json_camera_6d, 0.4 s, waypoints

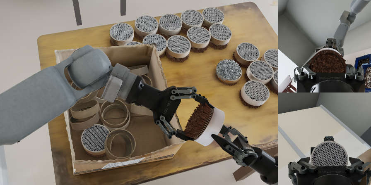R 156 75 640, -82 -56 -7, 9 -26 96, 101. L 153 73 638, 90 43 2, -43 88 22, 81. Camera 870, 6 -51 -86
{"right": {"position": [0.156, 0.075, 0.640], "rotation": [0.559, -0.786, -0.264, 0.095, -0.255, 0.962], "gripper": 0.101}, "left": {"position": [0.153, 0.073, 0.638], "rotation": [-0.083, 0.209, -0.974, -0.426, 0.877, 0.224], "gripper": 0.081}}

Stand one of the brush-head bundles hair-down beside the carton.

{"right": {"position": [0.156, 0.074, 0.640], "rotation": [0.559, -0.786, -0.264, 0.095, -0.255, 0.962], "gripper": 0.051}, "left": {"position": [0.153, 0.073, 0.638], "rotation": [-0.083, 0.210, -0.974, -0.425, 0.877, 0.225], "gripper": 0.040}}
